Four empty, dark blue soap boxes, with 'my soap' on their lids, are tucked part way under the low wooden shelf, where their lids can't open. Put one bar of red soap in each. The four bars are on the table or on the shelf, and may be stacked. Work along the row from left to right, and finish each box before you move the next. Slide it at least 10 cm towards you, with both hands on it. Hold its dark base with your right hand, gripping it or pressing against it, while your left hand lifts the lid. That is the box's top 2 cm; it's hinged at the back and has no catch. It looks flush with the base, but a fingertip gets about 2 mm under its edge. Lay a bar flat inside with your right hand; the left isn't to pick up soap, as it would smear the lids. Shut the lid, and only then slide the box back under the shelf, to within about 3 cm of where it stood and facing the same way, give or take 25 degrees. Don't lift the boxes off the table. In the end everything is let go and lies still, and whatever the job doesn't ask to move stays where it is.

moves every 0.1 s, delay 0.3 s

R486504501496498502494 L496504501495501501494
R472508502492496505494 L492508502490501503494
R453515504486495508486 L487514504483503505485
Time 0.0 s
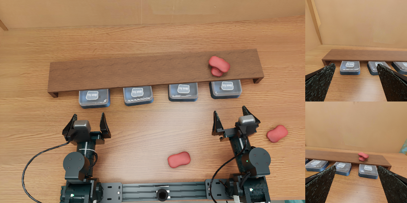C569 R561677311483505598599498517090 L446679305498509600600494503089

R446513507483498511488 L487508505480506507487
R443512509481501513483 L487506506479509507482
R444504512481504515489 L488506507479512506487
R441501513482505515484 L488506508481513504482
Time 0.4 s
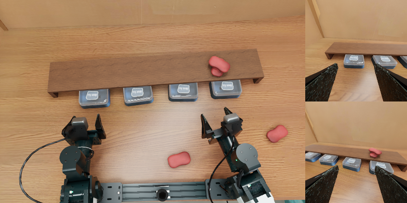C569 R545685310469517593595504531076 L440686306494526596600496507075

R435500514483504515489 L487506510483514502487
R430500514484503514484 L486506511485514499482
R427501513484502512488 L484506512486513496487
R424502512484501511483 L483505512489512493481
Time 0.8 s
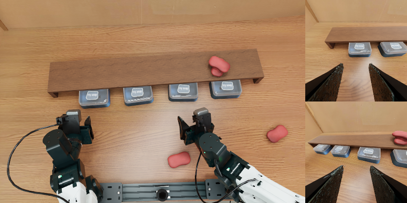C569 R524694310463540584593517533054 L434694306497555584600499504051

R422504511483500509489 L482505513492511491487
R419507509484500507484 L481505514495510489482
R417507508486499506489 L481505515497509487487
R416508507487499504485 L483507517499507487483
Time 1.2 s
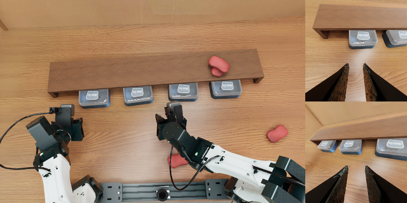C569 R501701313461556573592527528032 L427701308510573567599489498026

R417510507487499502490 L484508519500506487488
R423516516489499502487 L488512527501505490500
R430521524490499503492 L490517534503504493500
R456525529494499503500 L494515534504503497500
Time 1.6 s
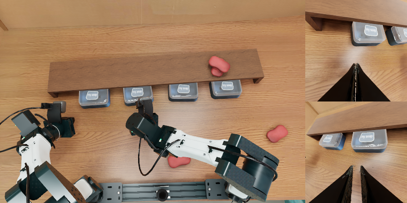C569 R477708315462570561593529524011 L421708310525577558596472495000

R475524531497499503500 L499511530504502498500
R490512526500500503500 L501502521504501498500
R491499520502500504500 L499496515503501498500
R489491511503499504500 L499493511503501498500
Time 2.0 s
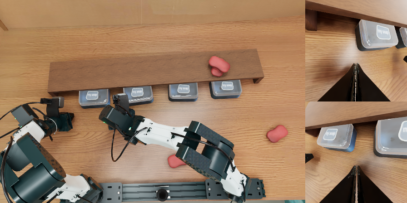C569 R458718320462577552593530522000 L417716318532577556594466493000

R488491508503499503500 L499493511503501499500
R489491509503499503500 L500494509503501498500
R489491509503499503500 L500494509503501498500
R493494507 L501495507
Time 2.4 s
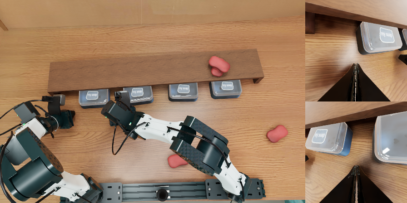C569 R459722324462577551593531521000 L417717320532576557594466493000

R497499504 L501497505
R500501502 L501498502
R500501502
R500499502
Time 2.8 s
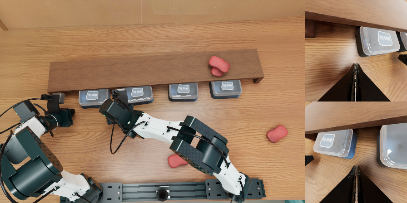C569 R456719325460575552592533523000 L417716322533575558593465492000

hold
hold
hold
hold
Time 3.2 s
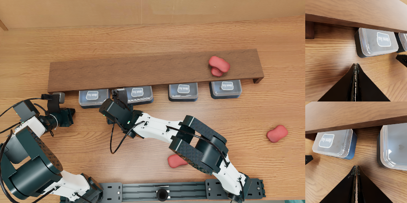C569 R456720326460575552592533523000 L417716322534574558593464491000

R499499510 L498500510
R497497520 L497499519
R493496532 L496499534
R491498537 L496500542
R482500521499498500500 L505503532
R476502503498496501500 L514506517497498501500
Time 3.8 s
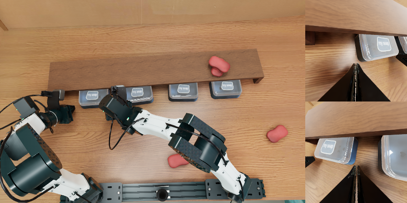C569 R454718331459574553591534522000 L417715326534573559593465490000

R470501486497492503500 L523507504496500497500
R466498478497489506500 L528507499496503494500
R469497477497490506500 L525507496497503493500
R471496476497490506500 L525506496498504493500
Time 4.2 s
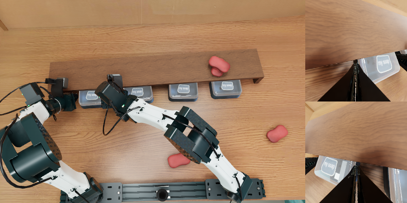C569 R450717341459573554591535521000 L419714338535573559593465488000

R475493464497491505500 L523503483498504493500
R480491453497492504500 L522501469498504493500
R482492431497492505500 L523502448499504493500
R483490413497492506500 L523501434500504493500
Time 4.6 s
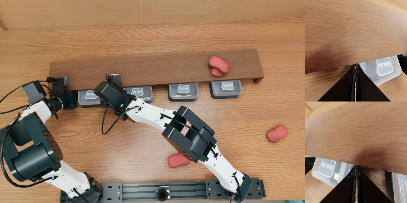C569 R449718342459573554591535521000 L419715338533574559594466490000

R489484410497493507500 L528501428501504493500
R496484413496494507500 L534501429502506493500
R514485428496495508500 L551501440503507493500
R529485440497495508500 L564500451504508493500
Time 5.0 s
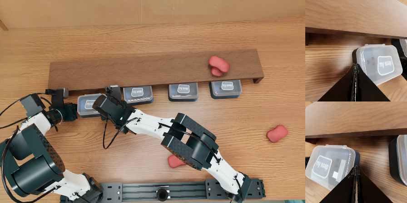C569 R449721327459574553591533524000 L420716324531575558594465495000

R542485458497495507500 L578500467504508492500
R547485471497495506500 L585500478502507491500
R548484479498494506500 L587502482499504489500
R548484483498492507500 L586505480495502486500
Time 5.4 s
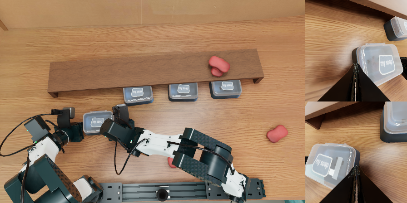C569 R460721310458574553591534525000 L431715306531575559594467492000

R535484482498490507500 L573508480493500485500
R522484483498488507500 L560508481492499486500
R505484485499489507500 L528509481493497490500
R496485486499491507500 L504508480494496492500
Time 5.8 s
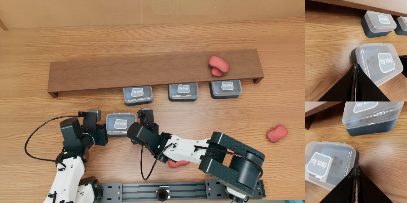C569 R483721307461575554592533521000 L454714305532572561594471484000

R493486487499493506500 L487508481495497496500
R498489489499495504500 L478509483497497499500
R505494491500497501500 L483508487507512510500
R510499492500499499500 L489506490517527520500
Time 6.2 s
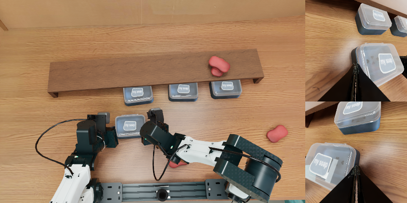C569 R489720306458575551591534524000 L460715302532573560593466492000

R513501492 L496507491522538527500
R516502493500501497500 L499505493526543531500
R516501495498501499500 L502505492526546532500
R516500498497501502500 L504506491526547533500
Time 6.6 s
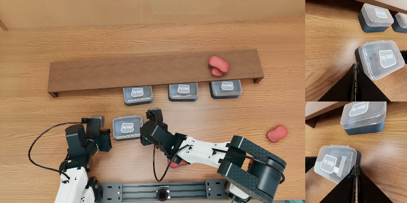C569 R488718305455574550589536527000 L455715300533571563594474480000

R515500499494500505500 L504505491528547533500
R510500498491499509500 L504503493530547533500
R505498498490498512500 L504501495531548533500
R504497496489497513500 L503497497533548533500
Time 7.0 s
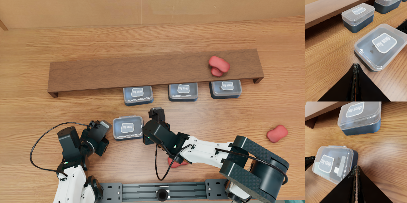C569 R490718306455574550589537525000 L453715299540565565580510440000

R504498493489497511500 L502494501531542529500
R503499491490497510500 L502495500527536525500
R502499490493497507500 L501497499518524516500
R503501489495498504500 L500498499512514510500
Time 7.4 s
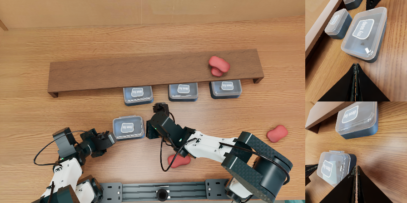C569 R491718310447573544585548521000 L454717298550562560539546420000

R505502489496499502500 L499498499507507505500
R506502490497500501500 L499499498504503502500
R506502490 L499500498
R507502491 L499500498
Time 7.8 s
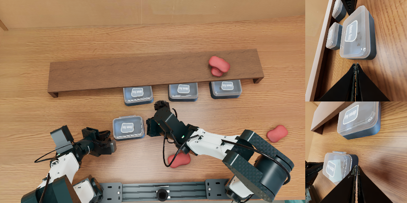C569 R491717310442571540581555520000 L454717298555560558510564424000

R505500493 L500501498
R502498496 L500501498
R501499497 L500501498
L500501498
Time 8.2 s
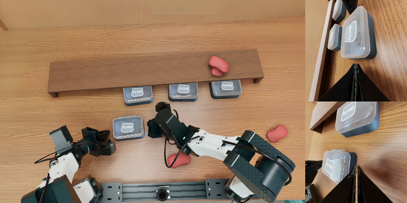C569 R492717308442572539581555519000 L453716298555559559507566426000

L501501498
hold
L501501498
L501501498
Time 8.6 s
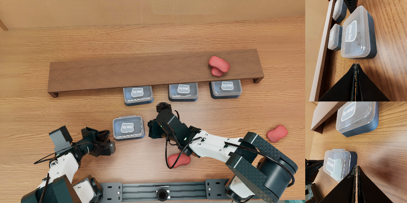C569 R492717308442571539581556518000 L453716298555559559508567426000

hold
R487502494500499500500 L510504496499504502500
R474503488500498501500 L519507493499508504500
R474503489500497502500 L520508492499507502500
R479502497500499503500 L513508494499504500500
R485504498501500503500 L508512490
R485508492501499503500 L508516483497501497500
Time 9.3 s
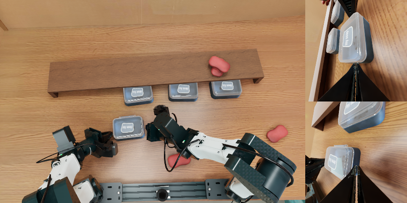C569 R489718304440572536580557520000 L457717297558560556503567426000

R487512490 L508518483496501497500
R490515489 L507514488498502497500
R491512489498497501500 L507508493499503497500
R490509488498496501500 L506508491498502498500
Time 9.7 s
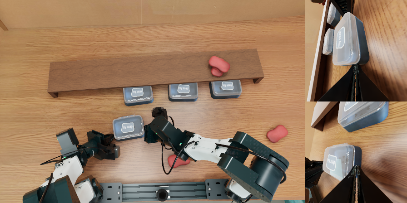C569 R488719304441570540580557519000 L458720295557561556502566425000

R489506489498495501500 L505507491497502499500
R489506489497495501500 L505508491497502500500
R489506489497495501500 L505508491497502500500
R489506489497495501500 L505508491496501500500
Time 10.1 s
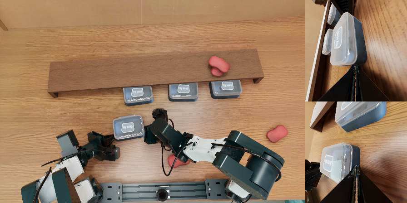C569 R488721304441569542580557518000 L458721295558558557503568427000

R490506489497495501500 L506508491496501499500
R490506489497495501500 L506508490496501499500
R490506489497495501500 L505505492496500498514
R490506489497494501500 L505502494497499497510
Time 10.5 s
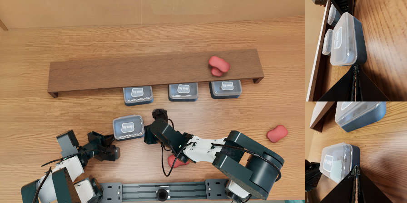C569 R488721304442569542580557518000 L458721295558558557503568427000

R490506489497494501500 L505501496497499498515
R490506489497494501500 L506502496495500498508
R490506489497495501500 L506501497495502499517
R490506489497495501500 L507500499495503500513
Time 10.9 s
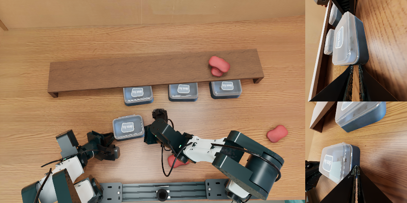C569 R488721304442569542580557518000 L457720295558557558504569428011

R490506489497495501500 L507499501496505502522
R490506489497494501500 L507499502496506503516
R490506489497494501500 L508499502495506503525
R490506489496494501500 L508499503494506504518
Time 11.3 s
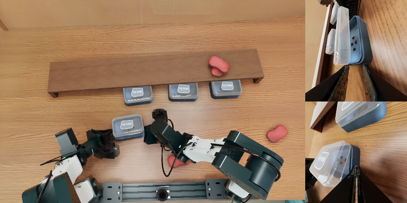C569 R488721304442569543580557518000 L457718297558558558503569428033

R490506489496495501500 L508500504492505503526
R490506489496495501500 L507501505490504501518
R490506489496495501500 L506503503489502500515
R490506489497494501500 L505505502489501499507
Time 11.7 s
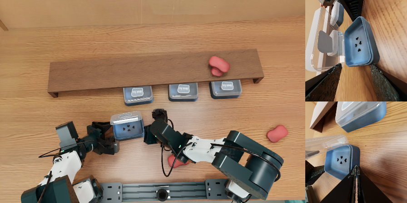C569 R488721304442569543580557518000 L458716300558561554498567426065

R490506489497494501500 L505506499491501500500
R490506489496494501500 L505506498493501500500
R491506489496495501500 L505506497495501500500
R490506489496495501500 L505506497496501499500
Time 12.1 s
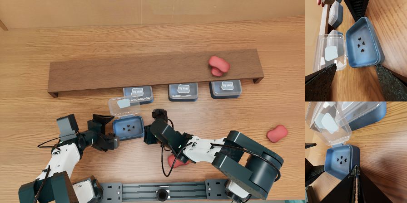C569 R488721304442569543580557518000 L458714302559565548496562422084

R490506489496494501500 L505506497496501499500
R490506489497494501500 L505506497496501499500
R490506489497494501500 L505506496495501499500
R490506489496494501500 L505506496495501499500
R490506489496495501500 L505505497496501500500
R497503495496491499500 L498504502496495501500
R503499501496487498500 L490503508496489502500
R512495502497487498500 L481500505496490502500
R518491503499490499500 L473495501498493503500
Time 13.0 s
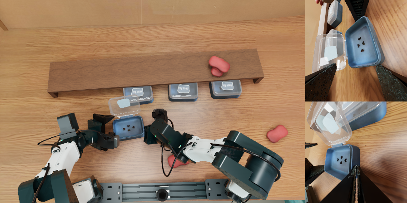C569 R488721304442569542580557518000 L458715302559566547497560420084

R521465497503492499500 L464485505493491499500
R523443490504492497500 L459473515491490496500
R521444487511482491516 L466473523486494495500
R519457490517472485516 L477479524482500495500
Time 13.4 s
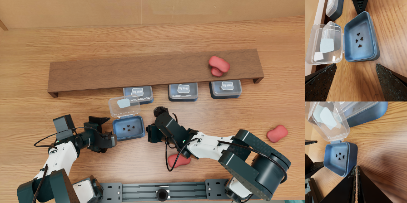C569 R492720303440573532580556523000 L454715300555569546507551414084

R517472492520463480524 L485487525481504496500
R518479492522458479513 L487491524480505497500
R516479493522455481519 L489495522477504497500
R517479493520453482514 L492496521476504496500
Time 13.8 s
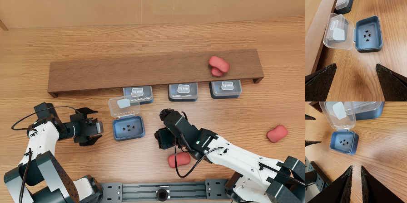C569 R502709293446582522581543540019 L445706305560572534518530406084

R516480493518451484520 L493497521474502496495
R516481492517449486514 L493498520472500495495
R517482491514448487520 L494500518475499496500
R517482490512447488514 L495502515479499498500
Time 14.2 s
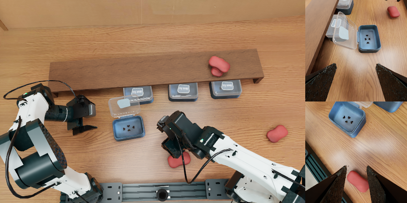C569 R511707285461591509562519576045 L442702311568572511516499401083

R518486489510446491520 L497503509487500500500
R519491487508446492514 L498504506494501502500
R517505488507459495507 L499505503497502503500
R514516492506473499500 L499505502498503502500
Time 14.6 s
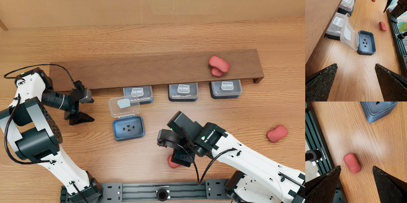C569 R519704278475597498518507598072 L440700316574567493517471406080

R511516495504485500500 L499505502498503502500
R509510497502492498500 L500505502499503502500
R503502502503496500500 L500505501499502502500
R502500503503498500500 L500503500
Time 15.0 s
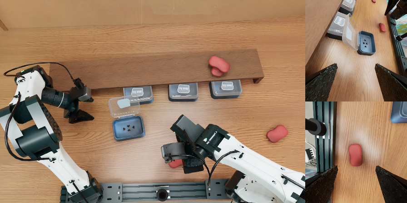C569 R526707273481598492481504598082 L440700317574566492518469407080

R502501503 L499502501
R502501503
R502501502
R502501502
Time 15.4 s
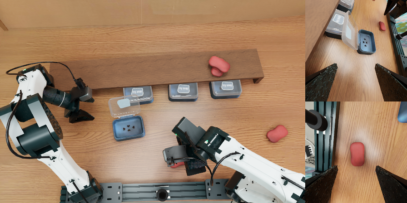C569 R527708272482598492477503597082 L440701317573567490517468407080

hold
hold
hold
hold
